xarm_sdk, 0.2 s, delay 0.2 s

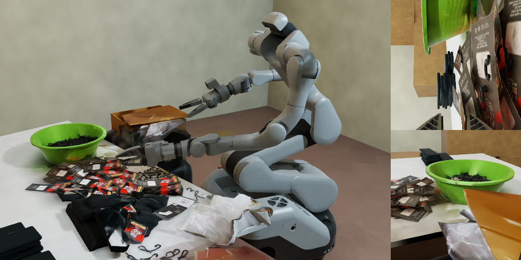R 345 -256 170, 94 1 -35, 1 -100 1, 119. L 728 -7 73, 96 -24 -13, -12 3 -99, 21. Camera 1026 1745 842, -32 -88 -34, -94 34 0
right.set_servo_cartesian([345.5, -255.9, 169.8, 178.9, -69.6, 1.8])
right.set_gripper_position(843)
left.set_servo_cartesian([727.9, -7.1, 73.2, -97.2, 0.0, -104.2])
left.set_gripper_position(147)

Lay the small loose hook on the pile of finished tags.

left.set_servo_cartesian([688.1, 8.3, 74.5, -100.7, 2.2, -106.9])
left.set_gripper_position(154)
